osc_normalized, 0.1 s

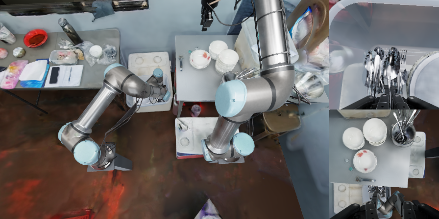R 550 -222 467, -1 0 -100, -100 -1 1, 40. L 615 23 -310, 1 0 -100, -12 99 0, 5. Camera -142 7 1076, 38 -1 -92, -6 -100 -1

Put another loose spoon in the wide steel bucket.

[0.000, 0.000, 0.000, 0.000, 0.000, 0.000, 0.09, 0.000, 0.000, 0.000, 0.000, 0.000, 0.000, 1.00]
